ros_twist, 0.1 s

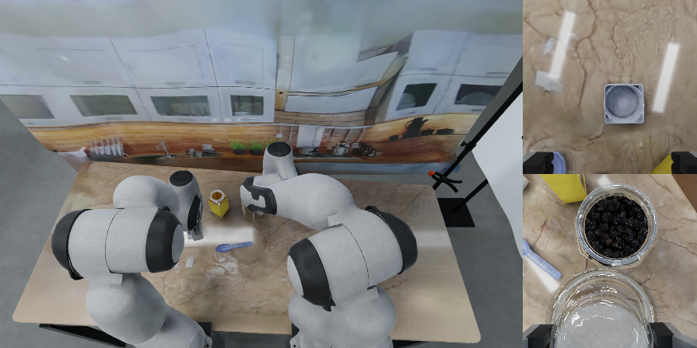R 436 -77 209, -2 3 -100, 79 -61 -4, 62. L 393 208 124, -2 0 -100, 97 25 -2, 78. Camera -117 -39 1191, 56 0 -83, 0 -100 0

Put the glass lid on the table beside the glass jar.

right_twist: {linear: {x: -0.063, y: -0.064, z: -0.102}, angular: {x: -0.02, y: -0.02, z: 0.70}}
right_gripper: {position: 0.052}
left_twist: {linear: {x: -0.048, y: -0.131, z: 0.001}, angular: {x: 0.02, y: -0.01, z: -0.03}}
left_gripper: {position: 0.078}
